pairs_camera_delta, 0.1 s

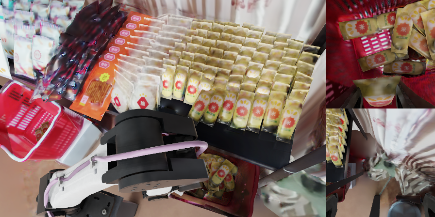R 445 5 203, 26 1 97, 95 20 -25, 90. L 47 222 714, 27 11 96, 88 38 -29, 33. Camera 1022, -15 -45 -88

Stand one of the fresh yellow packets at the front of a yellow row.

R: position x=+0 y=+0 z=+0 | L: position x=-21 y=-40 z=-58 rotation rx=+4.8 ry=+2.3 rz=-7.7 grip=-2
